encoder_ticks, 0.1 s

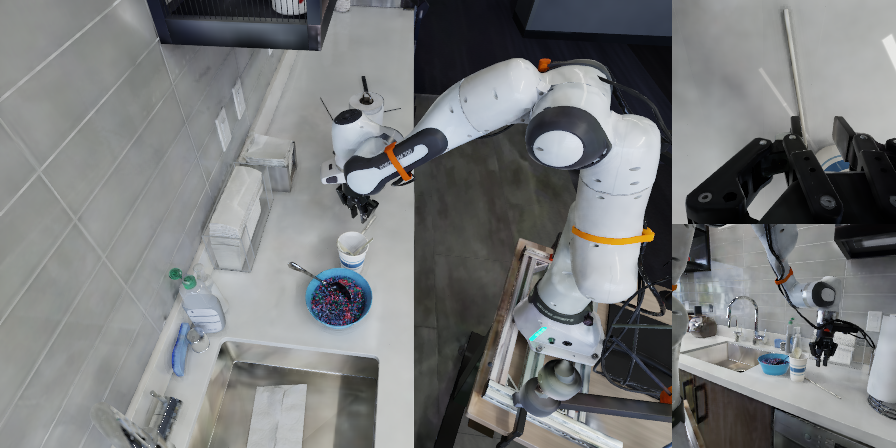R joints 11 16 -13 -119 2 130 -79, 554 -20 275, -11 -5 -99, -97 24 9, 33. Camera 245 708 1157, 31 -58 -76, -88 -47 0
2177,2233,1901,692,2071,3525,1146,33

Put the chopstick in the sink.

2154,2224,1920,617,2100,3643,1031,33
